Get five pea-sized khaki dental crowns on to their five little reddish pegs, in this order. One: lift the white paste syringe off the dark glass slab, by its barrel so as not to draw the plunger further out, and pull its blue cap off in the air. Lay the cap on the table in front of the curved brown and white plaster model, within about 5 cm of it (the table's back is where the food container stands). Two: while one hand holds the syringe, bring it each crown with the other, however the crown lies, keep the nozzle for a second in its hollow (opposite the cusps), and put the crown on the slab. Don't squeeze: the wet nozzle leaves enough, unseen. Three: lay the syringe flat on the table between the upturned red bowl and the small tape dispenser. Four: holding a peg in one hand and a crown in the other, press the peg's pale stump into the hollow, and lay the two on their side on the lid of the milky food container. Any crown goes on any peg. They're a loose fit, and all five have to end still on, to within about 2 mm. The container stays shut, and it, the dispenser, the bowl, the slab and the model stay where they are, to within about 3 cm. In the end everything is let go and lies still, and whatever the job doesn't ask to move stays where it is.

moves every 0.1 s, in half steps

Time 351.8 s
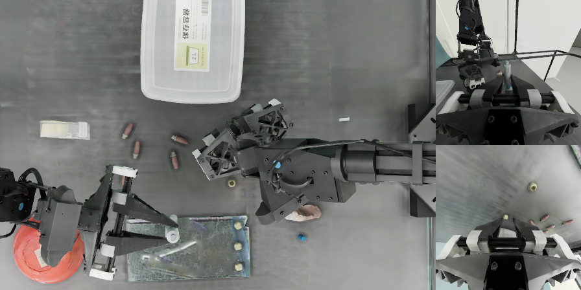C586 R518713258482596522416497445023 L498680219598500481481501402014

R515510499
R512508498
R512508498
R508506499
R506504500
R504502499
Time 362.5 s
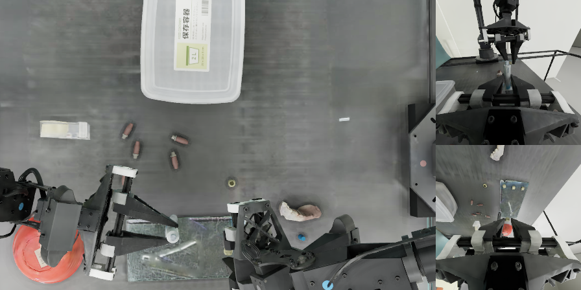C586 R517681214472596496513499401012 L498680219598500481481501402014

R504644499497498499490
R504634499
R504624501
R505594502
R506570504
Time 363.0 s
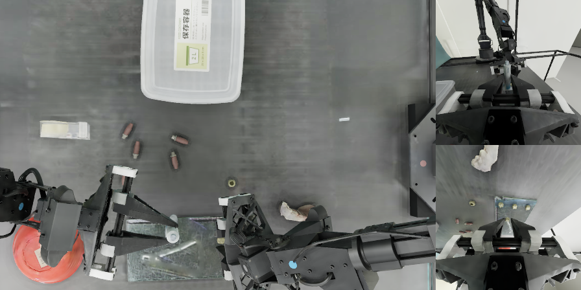C586 R516709213472596494515498401012 L498680219598500481481501402014

R506538504
R506520506
R506508504
R506508504
R506508506
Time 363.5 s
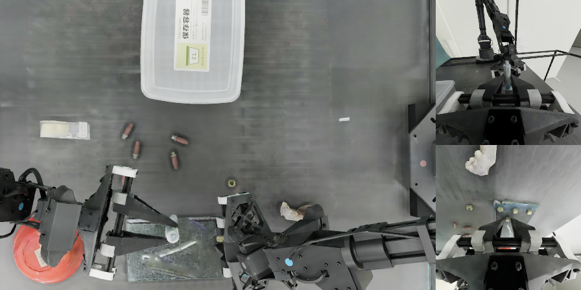C586 R517713213472596494515498401012 L498680219598500481481501402014

R506506504
R503504503
hold
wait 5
R501498502499500498514
R500500500499498498513
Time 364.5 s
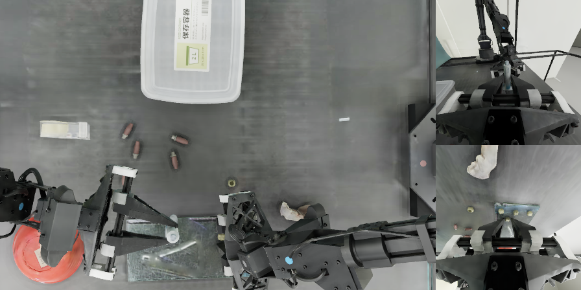C586 R517713213472596494514498401013 L498680219598500481481501402014

R498500501498500501510
hold
hold
hold
R502480499 L492500490
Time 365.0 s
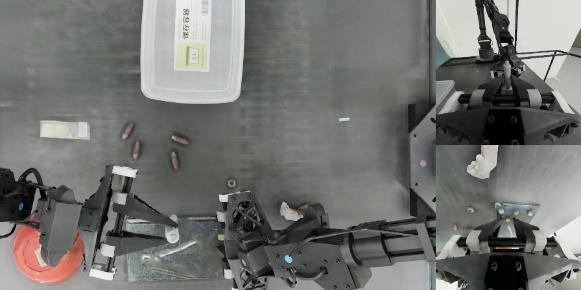C586 R517713213473596494514498401023 L498680219598500481481501402014

R500458500 L484500484500504500490
R499428503500508500500 L466498463502510499490
R492408503498518501500 L453496450502514499490
R489422506495538498500 L446494442499518498490
R490448508493552492500 L444494443499518498490
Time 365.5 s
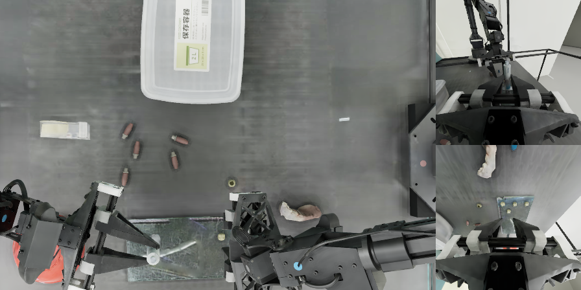C586 R519702215477597497498496400023 L490680210596500473473501404014

R490468514492572488500 L453492455501516497490
R492478520491586486500 L462494462500512500490
R493488523492602482500 L478494480500506500490
R495494527495612479500 L488496489
R495494529499620479500 L493496498
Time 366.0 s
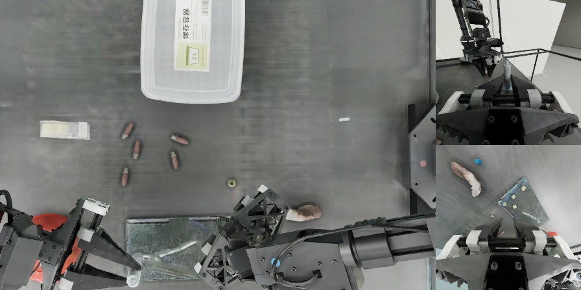C586 R519700220493600503428497430023 L485680204594500467467501406014

R495492527504626480500 L496498499
R497492528510630480500 L496498501
R495492529514634480500 L496496499
R495492529519630481500 L496498499
R497492528523628480500
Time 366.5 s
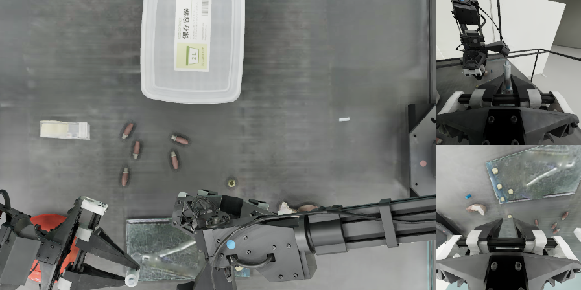C586 R519701228518598509405515529023 L484679204594500467467501406014

R495490527526620483500
R496490525530614483500
R495490523531602485500
R495490521531592485500
R493490517526576489500
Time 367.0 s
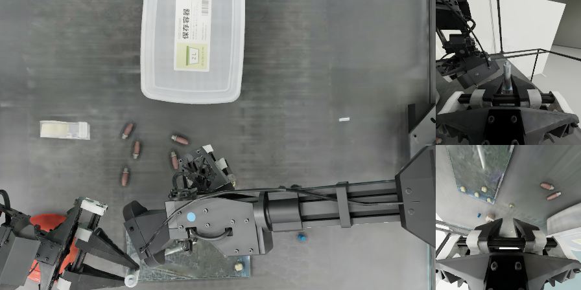C586 R520701234540592507462509592023 L484680204594500467467501406014

R492492513525564492500
R492492509518542496500
R493496504512526498500
R492506501504512501500
R493514498501506502500
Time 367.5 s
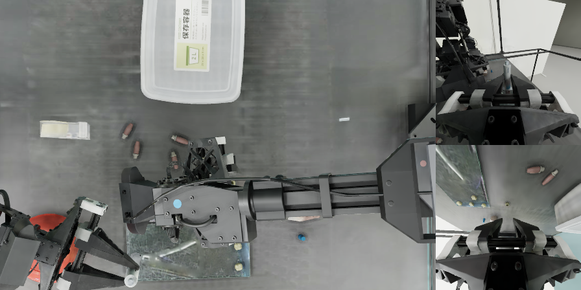C586 R520702236547588506487500599023 L484680204594500467467501406014

R494512500
R494506500
hold
hold
R497496499
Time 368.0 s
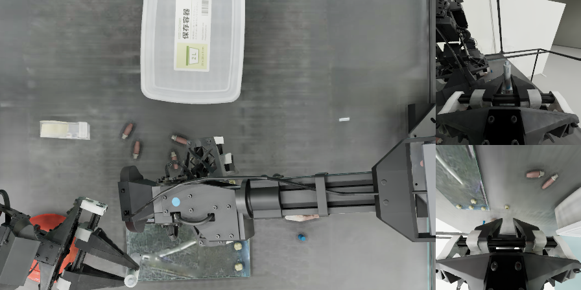C586 R520704237546589505488500599023 L484680204594500467467501406014

R500496500
R497494499
R500496500
R497496499
R498496501
R500496500
R497496499
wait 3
R499496498
hold
R497508499
R498518501
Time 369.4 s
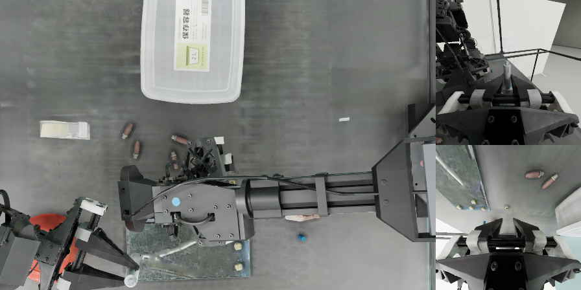C586 R519704236545589505489500599023 L484680204594500467467501406014

R500538500
R502556499
R506562500
R508556499
R509540501
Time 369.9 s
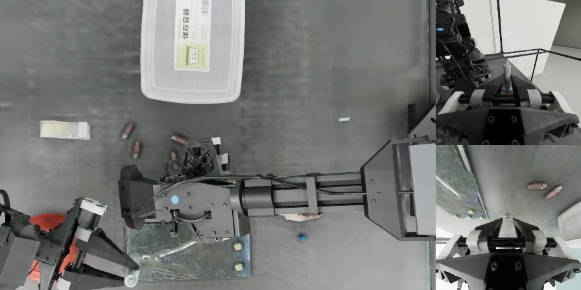C586 R518712236543590505489500599023 L484680204594500467467501406014

R509526501
R507518502
R509518501
R508516499
R506516500
R504512501
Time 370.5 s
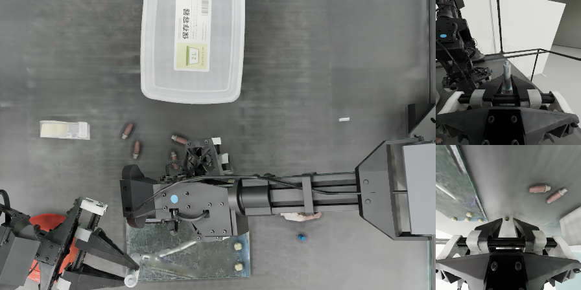C586 R519714236544590505489500599023 L484680204594500467467501406014

R504506499
R502504499
hold
hold
hold
hold
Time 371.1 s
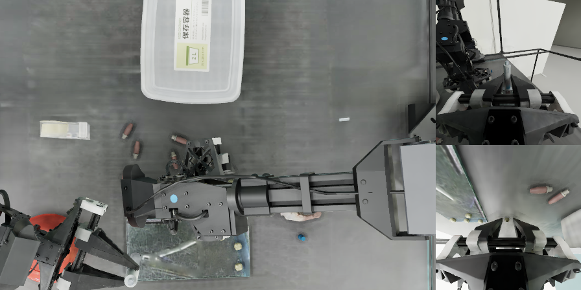C586 R519715236545589505489500599023 L484680204594500467467501406014

R500498500501500502477
R500498500501500502477
R500496500500500500489
R500498500500500500491
R498496501500500500491
R500498500500500500491
R500488500501500502491
R498476501
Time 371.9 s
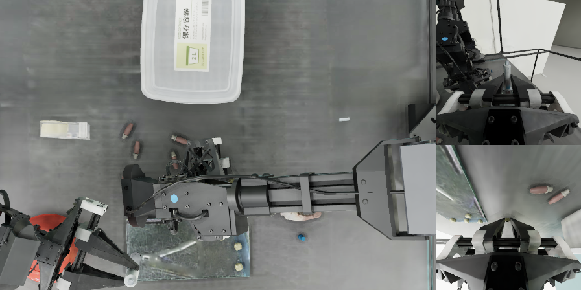C586 R520714236545589505489500599010 L484680204594500467467501406014

R498466501497500522491
R497462499495500540491
R494470500492500564491
R495484498491500579491
R495490498489500592491
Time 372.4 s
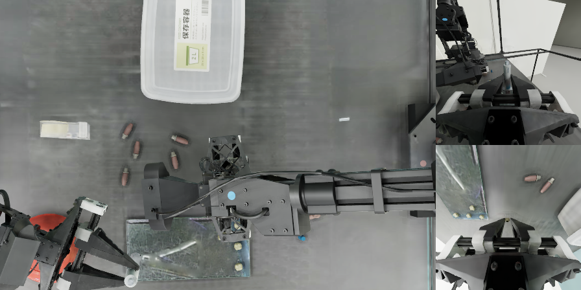C586 R520710237508600501489500599010 L484680204594500467467501406014

R495490498490500599491
R495492498490500599491
R495492498488500595491
R497500497491500579491
R497506499493500566491
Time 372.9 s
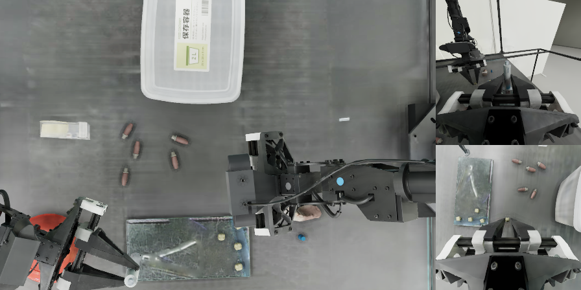C586 R519708237443582495491500600010 L484680204594500467467501406014

R500516500495500542491
R501528497499498522491
R504530499500498506491
R504522499
R506516498
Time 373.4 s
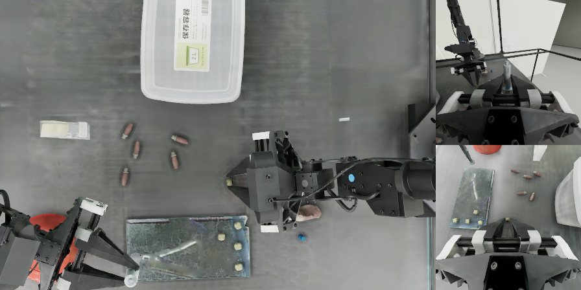C586 R518710237431572494491500600010 L484680204594500467467501406014

R506514500
R506514500
R504514501
R504514499
R504510499
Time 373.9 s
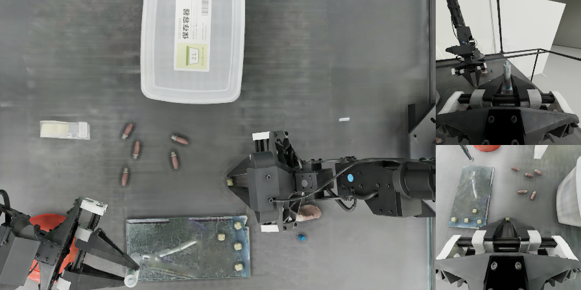C586 R519711237432573494490499600010 L484680204594500467467501406014

R502504499
hold
hold
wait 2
R500500500500500500517
R500500500500500500517
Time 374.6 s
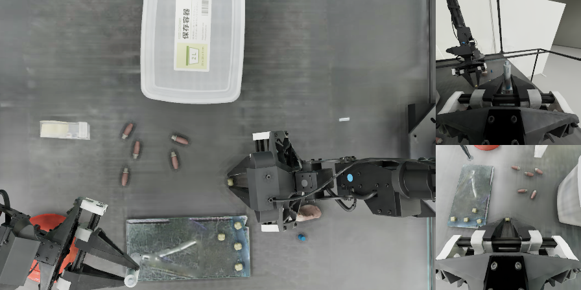C586 R519712237432573494491499600013 L484680204594500467467501406014

R500500500500500500513
hold
hold
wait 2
R502480499
R500458500
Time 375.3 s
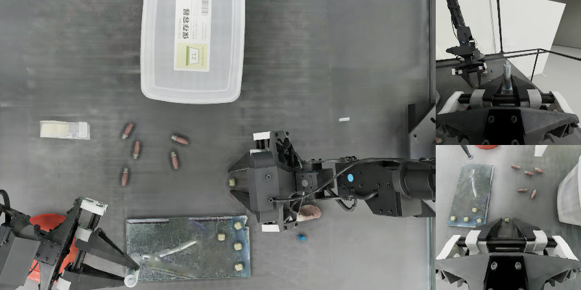C586 R519711237433574494491499600025 L484680204594500467467501406014

R497426499501500491500
R496410499502500480500
R489424498503500461500
R489448498505500446500
R489472499507500434500
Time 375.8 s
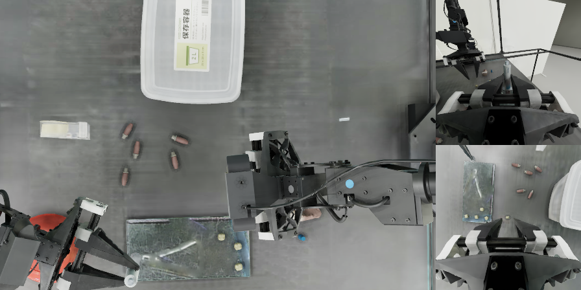C586 R520700237452588495491500600025 L484680204594500467467501406014

R487480500508500430500
R490488501508500436500
R492490503508500442500
R492498503504500463500
R491504499502500480500
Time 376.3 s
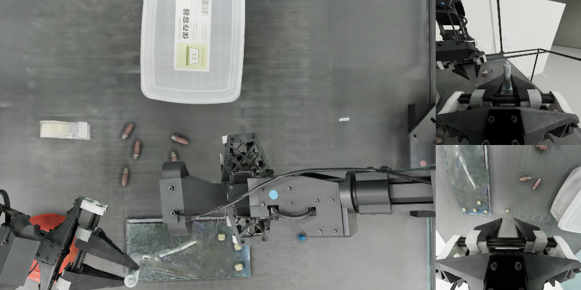C586 R520701237499600500490500599025 L484680204594500467467501406014

R489508498
R487508498
R489500499
R489494498
R491492499
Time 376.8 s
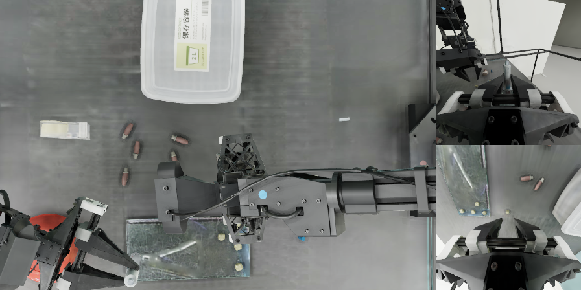C586 R520704237501600501490500599025 L484680204594500467467501406014

R491492499
R491492499
R491490499
R494492500
R496494499
hold
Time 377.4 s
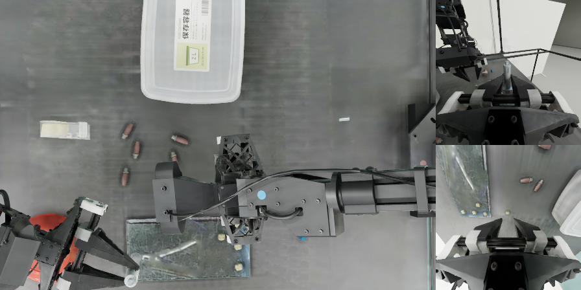C586 R519703236500600500490500599025 L484680204594500467467501406014

R497496499
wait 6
R500510500500506500500
R501522504501510502500
R503542503500514500500
R508562504501514497500
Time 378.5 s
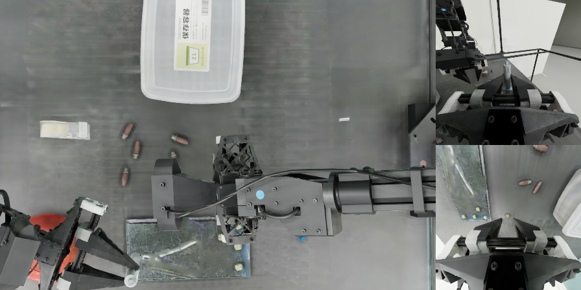C586 R517706236498600500496500600025 L484680204594500467467501406014

R512562504501510496500
R512554504501504496500
R512536504
R514524504
R514516504
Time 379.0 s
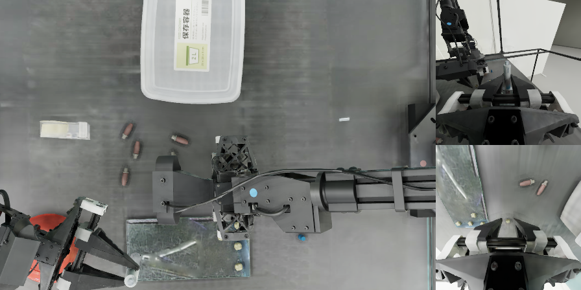C586 R517712236498600500498500600025 L484680204594500467467501406014

R515516506
R516516505
R510510503
R503506503
R503504503
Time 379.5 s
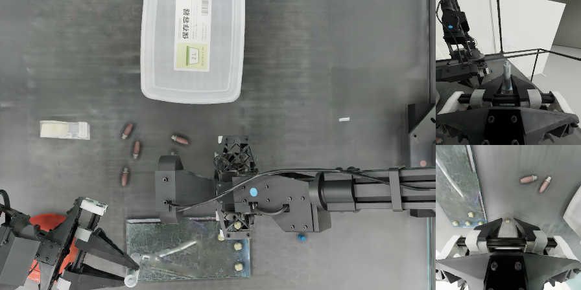C586 R519714236500600500498500600025 L484680204594500467467501406014

hold
hold
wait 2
R501500502500500500475
R500500500500500500475
R500500500500500500487
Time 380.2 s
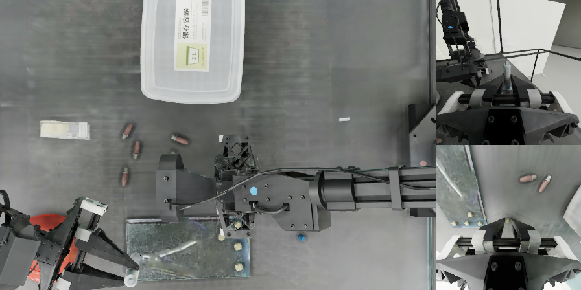C586 R519714237500600500498500600010 L484680204594500467467501406014

R500498500500500500490
R498498501500500500490
R498498501500500500490
R500476500
R500454500
R487404494500498517490
R473362488497496533490
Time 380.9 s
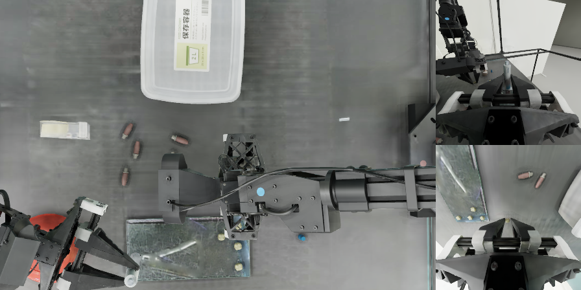C586 R519706237497600500499500600010 L484680204594500467467501406014

R458332476493492560490 L510500509500498500490
R453324468491488579490 L520500521500494500490
R445330456490484601490 L546502548500484500490
R440344449488482612490 L568506570500478500490
R439388447488482614491 L570506573500478500490
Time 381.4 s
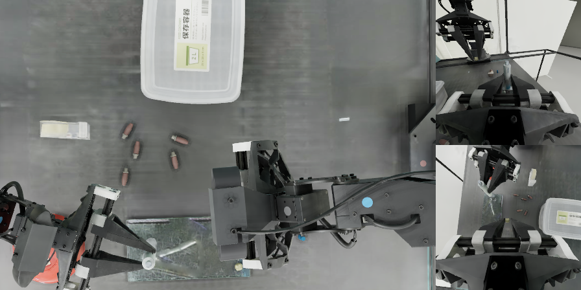C586 R508671231436577492491503600010 L492680212597500475475501403014

R459436461491488579490 L544506548500486500490
R464460462491488573491 L538504536500490500490
R472468467492490558491 L525502519
R467478465492490568491 L517502513
R464492462491492573491 L509500508
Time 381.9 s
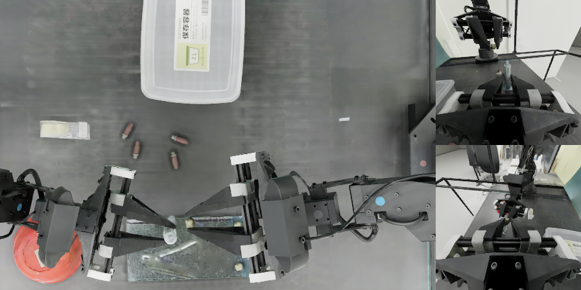C586 R500662226407532484484501599010 L497681218598500481481502402014

R474494467493494560491 L505500502
R482496472494494549491 L505500502
R483498474494494544491 L504500501
R489508480498496530491 L503500503
R496512482499496515491
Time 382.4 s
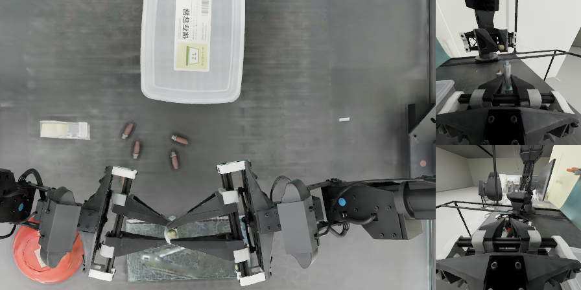C586 R496662223402500482482500598010 L498681218598500481481502402014

R501514485
R502512487
R502508489
R502506489
R502504489
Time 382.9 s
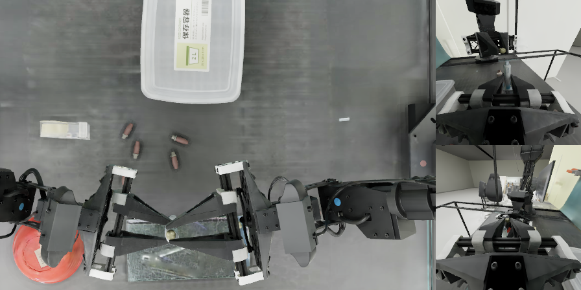C586 R495663223402498482482499598010 L498681218598500481481502402014

R502504489
R502504489
R502502489
R502502489
R502502493
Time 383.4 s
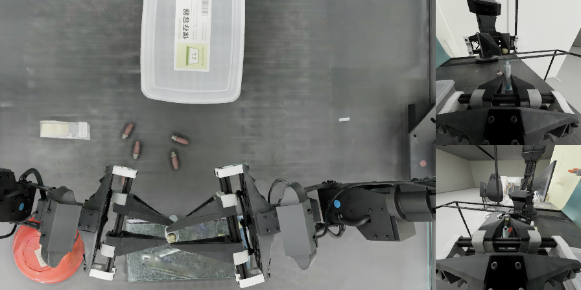C586 R496664222402498481481499598010 L498681218598500481481502402014

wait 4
R499502498
R499502496502498499491
R498506494
R499510498 L502496499
R497512499
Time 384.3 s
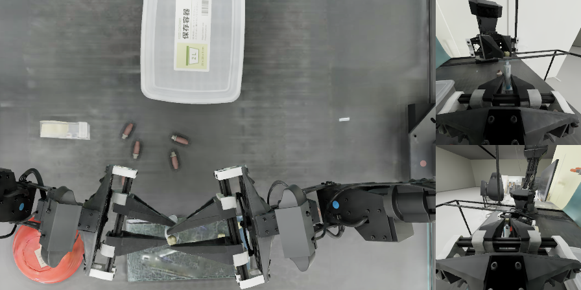C586 R496666221402499480480499598010 L498681218598500481481502402014

R498514501
R498514501
R498516501
R499512503
R501512502
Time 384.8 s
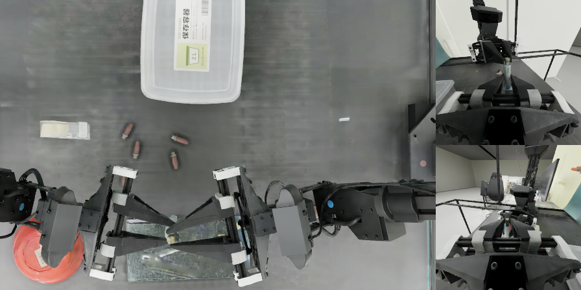C586 R496668221402498479479498598010 L498681218598500481481502402014

R501510502
R501510502
R499508503
R500506500
R500508500
R501510502
R501508502
R501506502
R500504500
R501508502
R500506500
R501504502
R501504502
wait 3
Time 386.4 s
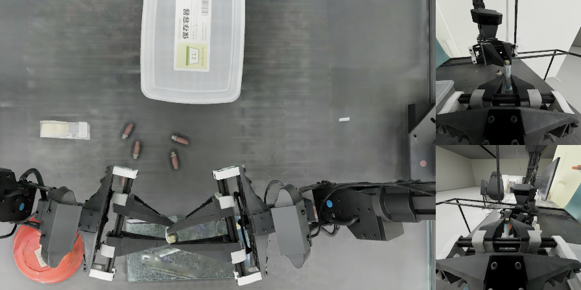C586 R496670221402499479479498598010 L498681218598500480480502402015

R498496501
R498496501
R498496501
hold
R498496501
hold
R498496501
R501496502
R499496498
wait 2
R498490501
R498484501499500504491
R500472500
R499456498
R510450503
R518448504498500507491
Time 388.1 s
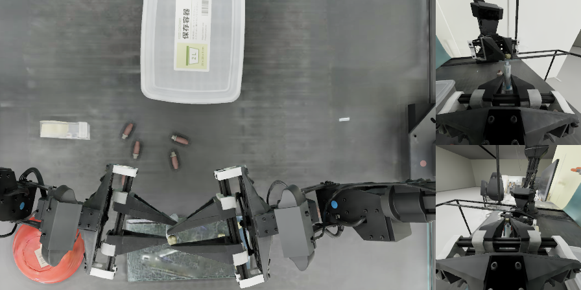C586 R496666221402499479479498598010 L498681219598500481481502402015

R536466507504500501491 L496500495501500502490
R549480508509500495491 L492502496502500506490
R541488496528496482491 L476504504507500525490
R528492488545494472491 L457508511511500545490
R521496474564484459491 L437512520517500562490
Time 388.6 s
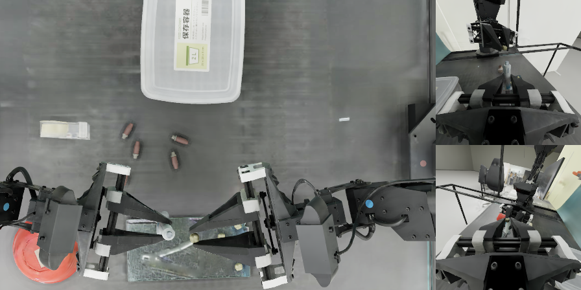C586 R503664221404516479476480595010 L495680220597516482482502402015

R511494477545486472491 L446516516516500552490
R509490476550482468491 L440520523516498558490
R504488482535486479491 L453522516514500546490
R507486472550472466491 L444520521513500557490
R503486478536478475491 L451516519513500550490
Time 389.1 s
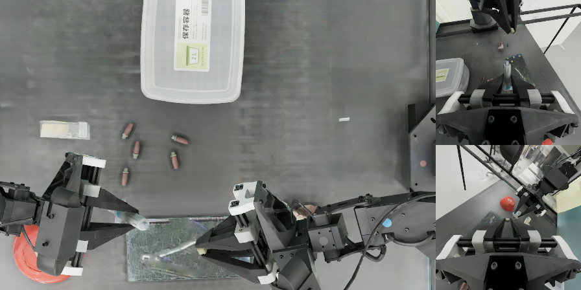C586 R505666216415548478455456578010 L483682224583554486481504402015

R508486474555466464491 L441510526516498564490
R504482480538474476491 L454506520511498551490
R510510469543460460491 L437506526513498568490
R512534462560444446491 L420508532517498587490
R517574458568426434491 L411526535516500596490
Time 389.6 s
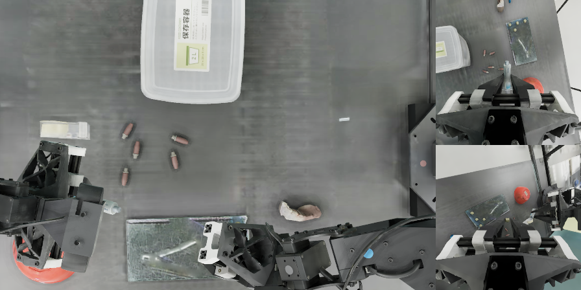C586 R507671211443581482419451533010 L468684230545589495481504402015

R519594457563420432491 L412542534515500592490
R517614463547424435491 L433564527511498575490
R514620468539430440491 L450578519508500559490
R512618473524446452491 L474576511505500534490
R511616475517458463491 L487570506501500516490
